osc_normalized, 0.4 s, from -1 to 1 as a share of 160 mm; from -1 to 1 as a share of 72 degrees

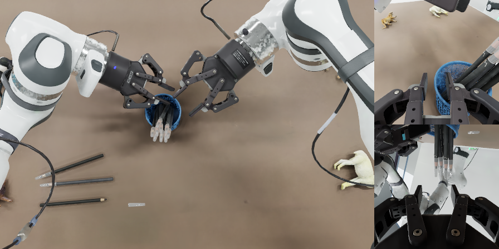R 566 11 194, -62 76 -19, -70 -65 -29, 50. L 605 54 104, -30 -83 -47, -94 34 0, 32. Camera 437 13 883, 12 -1 -99, -1 -100 1

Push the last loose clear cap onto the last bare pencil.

[-0.311, -0.229, -0.086, 0.055, -0.206, 0.049, -0.15, -0.026, 0.382, 0.074, 0.168, 0.229, 0.179, 0.26]
